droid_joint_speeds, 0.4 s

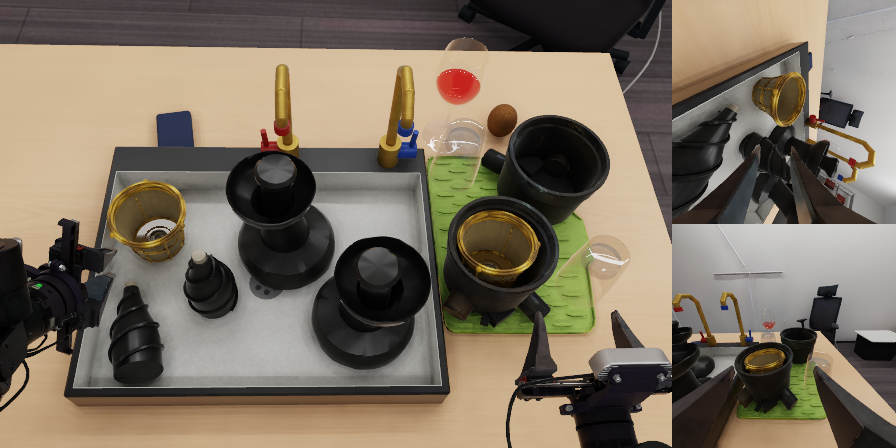R joints 0 0 2 3 -2 2, 246 -298 189, 100 3 3, 3 -100 -4, 88. L joints 6 65 40 -15 21 -74, 341 277 144, 72 -27 -63, 60 -19 77, 32. Camera -5 8 853, 50 -3 -87, -1 -100 3

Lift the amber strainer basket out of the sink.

[0.00, 0.00, 0.00, 0.00, 0.00, 0.00, 0.00, 0.02, 0.80, 0.83, -0.69, 0.31, -1.39, 0.64]
